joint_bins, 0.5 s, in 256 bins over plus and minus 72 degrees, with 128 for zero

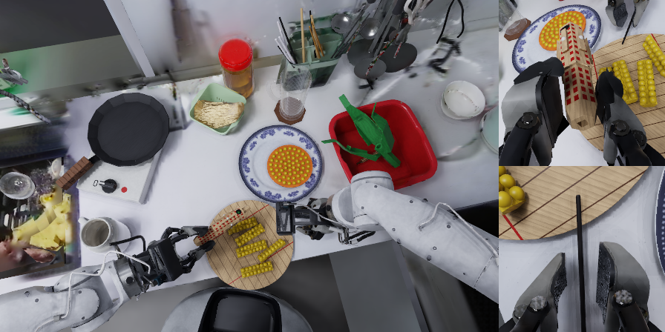R joints 7 -47 -30 -95 -29 -38 28, 372 -108 19, -9 44 -90, 99 16 -2, 22. L joints 80 -15 -31 -131 69 16 14, 290 95 146, 61 -77 -18, -78 -53 -33, 22. Camera 218 -6 841, 32 5 -95, 16 -99 0

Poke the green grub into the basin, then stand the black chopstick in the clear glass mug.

128 128 128 127 128 129 128 0 128 128 128 128 128 128 128 0
